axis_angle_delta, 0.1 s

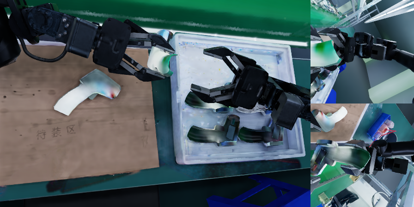R 317 -82 213, 36 89 -28, 79 -14 59, 68. L 325 3 228, -30 -95 0, -83 27 -49, 42. Camera 154 201 697, 18 -35 -92, -7 -94 34

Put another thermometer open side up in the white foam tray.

right gripper: 6.9
left position: 0.1 -0.3 0.2; rotation: -0.70 0.67 0.24 2.3; gripper: 0.0
